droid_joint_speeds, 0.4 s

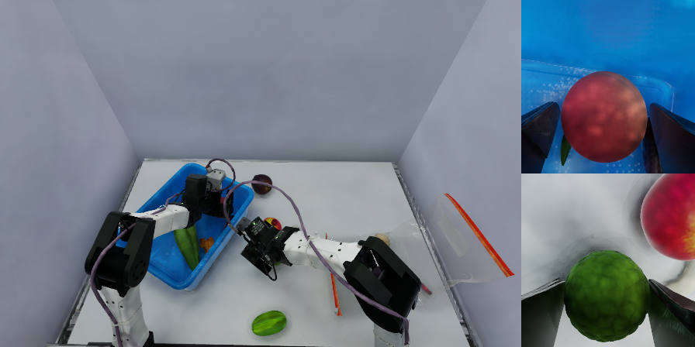R joints 50 109 70 -24 14 -12, 306 -25 40, 47 17 -87, 76 -57 31, 73. L joints -14 114 67 8 9 1, 483 162 47, 71 -33 -62, -35 -93 9, 90. Camera -81 -7 864, 66 2 -75, 2 -100 -1

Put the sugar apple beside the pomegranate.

[0.00, 0.01, -0.01, 0.02, 0.01, -0.01, 0.03, 0.00, 0.00, 0.00, 0.00, 0.00, 0.00, 0.44]
